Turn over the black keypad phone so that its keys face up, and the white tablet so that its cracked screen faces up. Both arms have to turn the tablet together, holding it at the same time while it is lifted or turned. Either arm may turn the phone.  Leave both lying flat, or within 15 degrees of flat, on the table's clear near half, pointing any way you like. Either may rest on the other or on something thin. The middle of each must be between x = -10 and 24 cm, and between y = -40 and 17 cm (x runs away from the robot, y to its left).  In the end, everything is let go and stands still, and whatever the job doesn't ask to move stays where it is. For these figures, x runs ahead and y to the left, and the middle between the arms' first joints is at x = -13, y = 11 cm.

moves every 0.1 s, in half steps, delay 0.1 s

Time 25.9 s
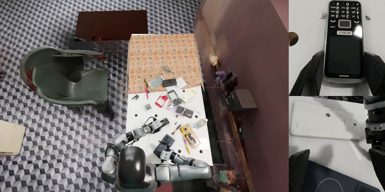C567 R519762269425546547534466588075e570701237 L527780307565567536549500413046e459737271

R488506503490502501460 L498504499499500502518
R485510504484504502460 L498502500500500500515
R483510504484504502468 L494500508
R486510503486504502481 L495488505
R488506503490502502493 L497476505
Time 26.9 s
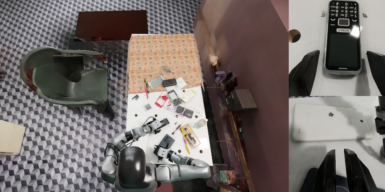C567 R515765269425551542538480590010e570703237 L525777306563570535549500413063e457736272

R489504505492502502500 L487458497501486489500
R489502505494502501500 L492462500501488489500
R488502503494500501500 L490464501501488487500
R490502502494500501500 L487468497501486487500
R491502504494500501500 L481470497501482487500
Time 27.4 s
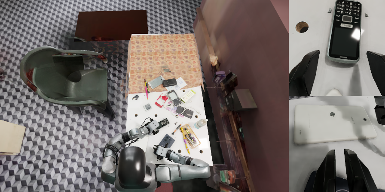C567 R514766270426553540539486591010e570704238 L520774304561569540558497418063e453739270

R489500505494500501500 L479470499503482489500
R489500505494500501500 L481468499503484487500
R488500503 L479470499503484489500
R489500505496502501500 L479472497501484489500
R489500505496502501500 L479472497501486489500
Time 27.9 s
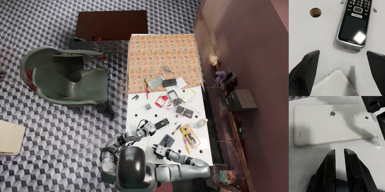C567 R513767270426555539541490591010e570704238 L513773302557567547568494427063e447743265

R489500505495500503500 L477474498503486489500
R489500505 L476474496503486489500e483518475
R491500504497500503500 L479474497503486489500
R493502504 L477474500503486489500
R491500504496500501500 L477476500503486489500
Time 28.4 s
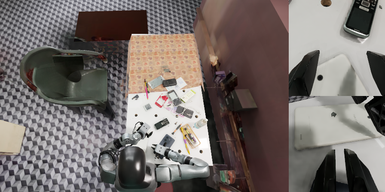C567 R512768271426556538542494591010e570705239 L507772299555566551574490433063e443747260

R489498505496500501500 L475478498502486491500
R489498505496500501500 L477476498503486489500
R489500505496500501500 L475478498503484489500
R489500505497500503500 L477478498503486489500
R491498504497500503500 L479478497503486489500
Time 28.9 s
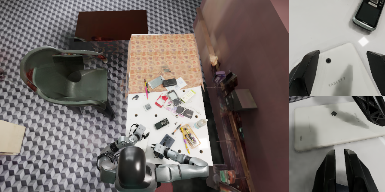C567 R510768271426557536542498591010e570706239 L500771297552565556580487441063e439749255

R491498504496500501500 L476480496501484489500
R491500506496500501500 L476480496501484489500
R489498505496500501500 L474480496503484489500
R489498505497500503500 L474482494504484491500
R489498505497500503500 L476482496504484491500
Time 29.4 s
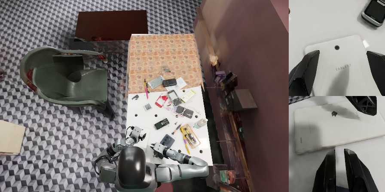C567 R509769271426558534543502590010e570707239 L494771294548565559585483450063e435750249

R489498505497500503500 L479482499504484491500
R491500504 L481484499504484491500
R491498504496500501500 L483484498504484491500
R489496505 L483484498504486491500
R489496505 L484484500504486493500
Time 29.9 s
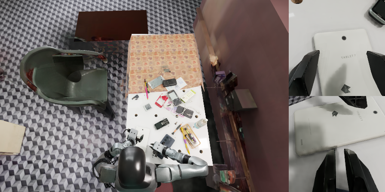C567 R508770272426559533544506589010e570708240 L490771292544564563589480458063e432751243

R490498502499498502500 L486484502503488495500
R491496504 L488486501503490495500
R491496506499500502500 L489488499502490493500
R493498506 L489488499502490493500
R493496504 L492486502504492493500
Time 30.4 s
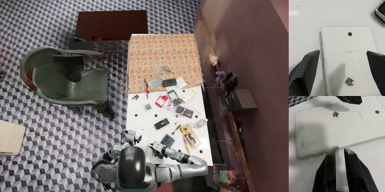C567 R508770272426560532545508589010e570709240 L487771290541564565591478464063e431751239

R493496504 L493486504505490495500
R491496504500498502500 L494488501503490495500
R491496506499498502500 L496488499502490493500
R493498504 L495490497502490493500
R495498503498500500500 L496490499504488493500
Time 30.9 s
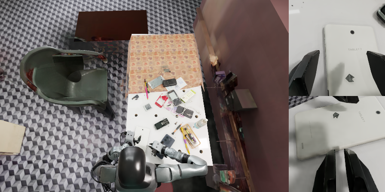C567 R507770272426560531544510589010e570710241 L486771289539564566592476469063e431751237

R495498503 L496488501505488495500
R493498504498500500500 L496488499503490495500
R493498504 L497490497502490493500
R494500501496500501500 L497490495502490493500
R494500501 L497490497502490493500
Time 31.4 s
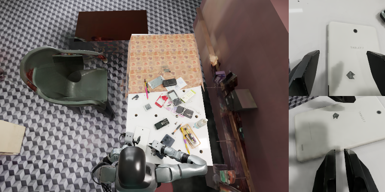C567 R506771272426560530545511589010e570710241 L484772288535563569594475475063e432752234

R494500501 L499488496503490495500
R494498501 L500490500503494495500
R496498501 L500490502503496495500
R496496501 L500490502
R497496503 L500490502
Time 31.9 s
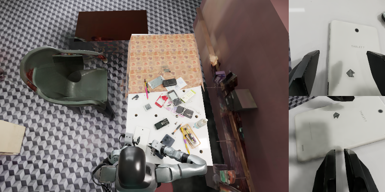C567 R506771272426561529545512589010e570711241 L484771287534563570594474478063e432752232

L500490502
L500492502
L500496500
hold
hold
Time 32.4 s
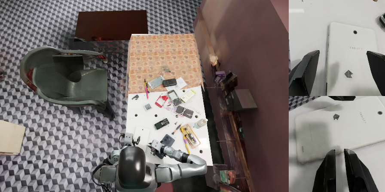C567 R506770273426560529545512589010e570711241 L484770288534562571594472479063e432752231

hold
hold
R500510492498502500500 L500510500500502500488
R502518483 L500520502500502500488
R503522481 L500524502500502500494
R505524488 L500528502
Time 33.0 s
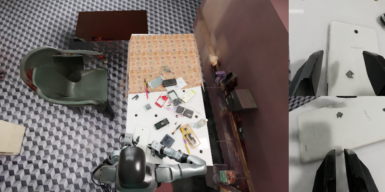C567 R505772270425560528545514588010e570713241 L484772288535561571594472478052e432752230

R503528495 L500530500
R501528498 L502530500
R500524498 L506526499
R493514498 L515514496
R489508499 L521506493498504499500
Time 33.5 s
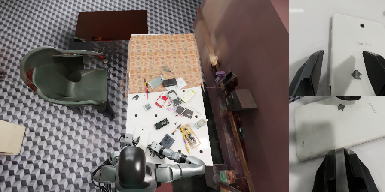C567 R504777270425559529545514588010e569717241 L485777288535561571594472478052e432752229

R487504497500500500500 L521502495497508497500
R486498495500502502500 L518500497497514497500
R486498495502504501500 L517500502497522497500
R486498495502506501500 L514502505497526497500
R483500496500506500500 L513502509497532497500
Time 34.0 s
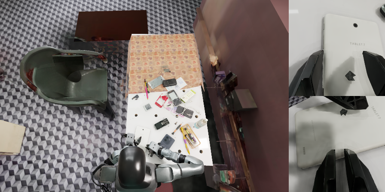C567 R501776271425558531547514587010e568719241 L488776288543560568590472468052e431751232

R481502499500508500500 L513504511497538497500
R480502501500510500500 L512506514496540499500
R480502503502512501500 L510506514496538499500
R481502505503512503500 L510506514496538499500
R481502505503510503500 L508508515496538499500
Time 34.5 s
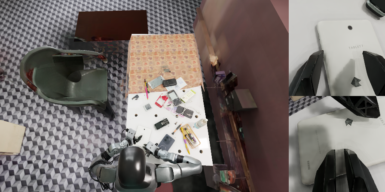C567 R496776272427556538553513583010e567724241 L491776292561559552577471443052e427747242

R483502506503510503500 L506508515496538499500
R484504508503510503500 L506508515496538501500
R482504511505510503500 L503510518496538501500
R482506511505510503500 L503508518496538501500
R483504513505510503500 L501510518497536503500
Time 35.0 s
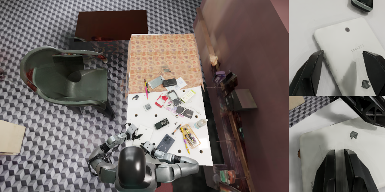C567 R491776275428552545559514579010e564729241 L493777295575559530556469423052e426742253

R483504515505510503500 L499508521499536502500
R482504519505512503500 L500506523499536502500
R483504521504512501500 L503502526500536500500
R483504523504510499500 L501502527500534500500
R483504523503510497500 L498502525500534500500
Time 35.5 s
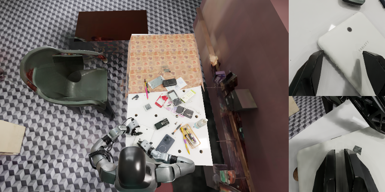C567 R486776279430548553565513575010e560735242 L494778299580559507531468410052e430737262

R489504515501508496500 L497502519500522502500
R489506515499508496500 L495502520500520502500
R487504520500508498500 L495502522500524502500
R489504515500506498500 L495502522500518502500
R492506517500508498500 L493502522501520504500
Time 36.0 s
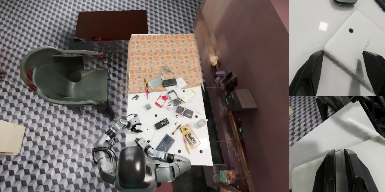C567 R483776283433548557569513571010e556739244 L495778301581558490511468406052e436734269

R489506521499510496500 L491502523501522504500
R490506519499508496500 L489504523501518504500
R495508497497500497500 L484502525503502503500
R499510480496494499500 L480500528505490505500
R498510478496494499500 L482498527505488505500
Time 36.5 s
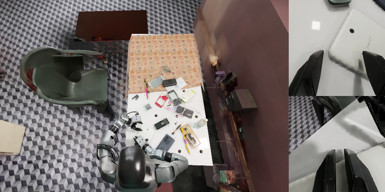C567 R481776286436549559572513568009e554740245 L495778303579558480499470405052e442733272

R506510476495490497500 L486498524503490505500
R512510474495486497500 L490498519501492504500
R518510473497484497500 L490496517501492504500
R516508475497484497500 L492496517501492504500
R517508477497486497500 L490496517501492504500
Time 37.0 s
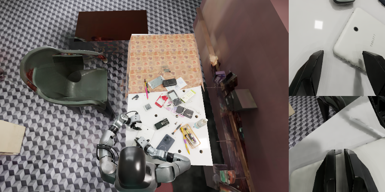C567 R484776282430549553566514574009e557737244 L494778305578560483501471404052e442732273

R515508478497488497500 L490496517500492502500
R512508481498490499500 L493496514500494502500
R510508483500490498500 L496498509
R510508483500492498500 L499498504
R511508485499492496500
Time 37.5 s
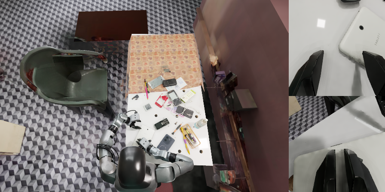C567 R486776280427549548561514578009e560735244 L493778306578561485505470405052e442732273

R511508485499492496500
R509508485499492496500
R509508485499494496500
R509508487498494499500
R509508485498494499500
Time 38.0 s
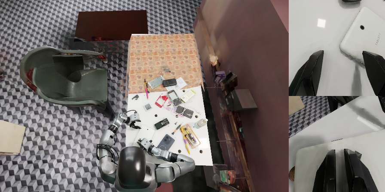C567 R487776279425549545557514581009e562733243 L493778307578561485505470405052e442732273

R509506487498492499500 L502498500500498498500
R509506487499492496500 L502498500
R510506489499494496500 L502498500
R510506489499494496500
R509506487500494498500 L500500500
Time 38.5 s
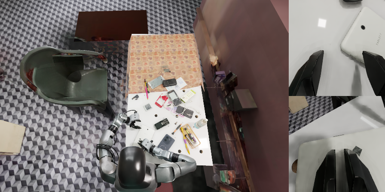C567 R489776278424549542554514583009e563731243 L493778307578561486506471405052e442732273

R509506487500494498500
R506506490
R504506493
R502506493
R502506493
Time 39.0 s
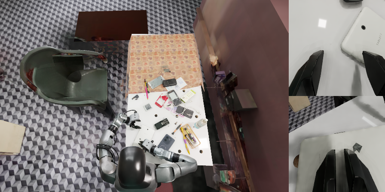C567 R489776277423549540553514584009e563730243 L493778307578561487506471405052e442732273

R502506493
R503506495
R503506495
R503506497
R503506497
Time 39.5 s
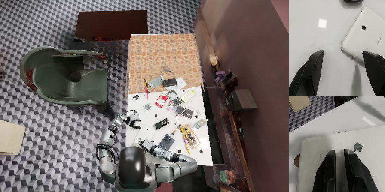C567 R489776277423549540552514584009e563730243 L493778307578561487506471405052e441732273

R503504497
R503504497
R501504498
R502504500
hold
R506494499500498498500 L495494495500486500500
R510486498 L489488490500472500500
R515480496500492498500 L493482481500462500500
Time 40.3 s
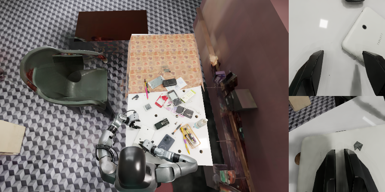C567 R491776275423552538551513585009e565727243 L491778307578562496518471406052e437733269

R518476497500488500500 L501480479500458500500
R520474499500486502500 L504478476501460498500
R517472502501486504500 L505476478503464495500
R507470504504490507500 L505476486503474497500
R506470507506490507500 L505478488503474497500
